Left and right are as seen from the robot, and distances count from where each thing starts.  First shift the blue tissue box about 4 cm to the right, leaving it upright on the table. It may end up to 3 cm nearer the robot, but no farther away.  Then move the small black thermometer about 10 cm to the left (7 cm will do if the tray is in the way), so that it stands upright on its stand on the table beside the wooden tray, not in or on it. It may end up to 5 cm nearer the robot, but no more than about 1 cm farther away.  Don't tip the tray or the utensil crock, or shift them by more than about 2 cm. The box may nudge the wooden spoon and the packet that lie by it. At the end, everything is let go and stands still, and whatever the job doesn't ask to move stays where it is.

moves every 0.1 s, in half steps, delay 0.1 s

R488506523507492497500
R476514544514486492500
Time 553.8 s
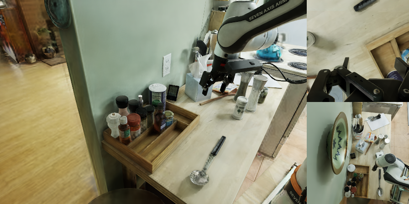C534 R565604420493600502408494461088e620493321

R463520569523478488500
R453526586528472483500
R455524581524474485500
R455524586524474485500
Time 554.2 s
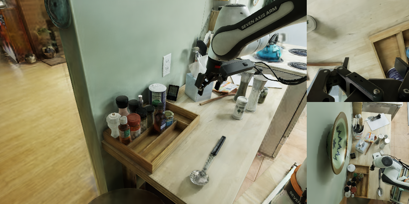C534 R561606427497599512412503452088e617492325

R455524590527476486500
R458520584525478487500
R457520587525478487500
R455520592527478486500
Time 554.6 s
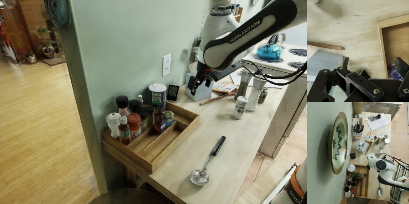C534 R554610438502597525421516440088e610493335

R459518586526480489500
R461518581524482489500
R464516573520484491500
R467512565518486492500
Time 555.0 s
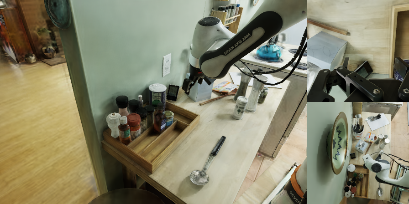C534 R550613447504594535429527435088e605494342

R470510557515490495500
R474506551514492496500
R480502539510494498500
R482500534510496498500
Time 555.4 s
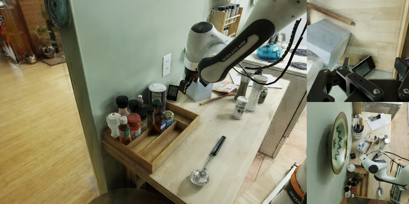C534 R547615453505591541434534433088e602496347

R485500531509496500500
R485500531511496500500
R485502531509494500500
R486502532510494498500
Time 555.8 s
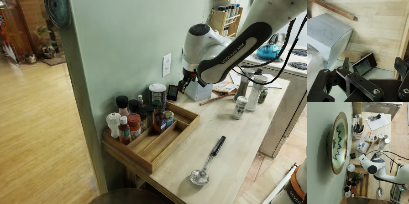C534 R545616456506590544437537432088e601497350

R487500530508496499500
R490498526507498501500
R492498521
R495496518
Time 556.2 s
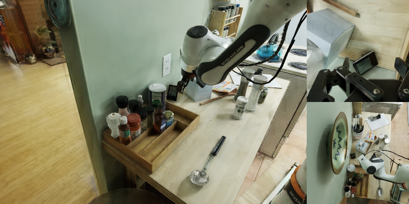C534 R544617458506589546439539432088e600498351

R497496517
R496494515
R498496514
R498498510
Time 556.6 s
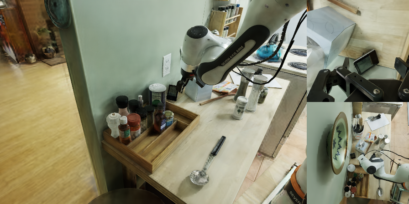C534 R543616459505588547438540432088e600498352

R500500504
hold
hold
hold
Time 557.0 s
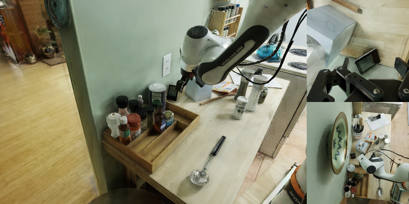C534 R543616460505588548438540432088e600498353

hold
R505522515500502491486
R508546534501504482486
R508546534501504482489
R511560543500506476487
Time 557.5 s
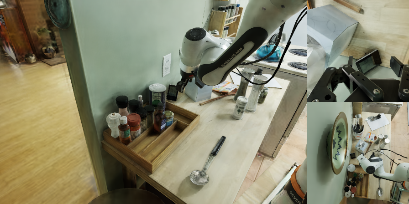C534 R544620462508587548440543433074e598500356

R511566550500508471487
R509558546501508473487
R507564551502508471483
R508568558504508470488
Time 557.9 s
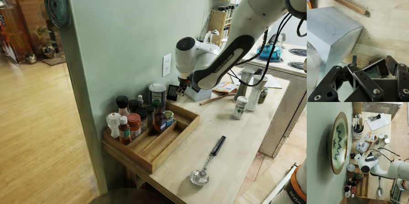C534 R546628468518586548443549434060e593504363

R507558551503506472492
R516548552503506477500
R527538551503506481500
R539520544502504486500
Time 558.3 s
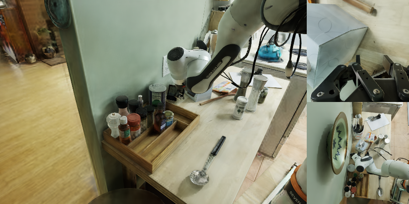C534 R548638475528583548447555436050e587512371

R547508536501504488500
R535498520500502491500
R532494514501502493500
R531494510
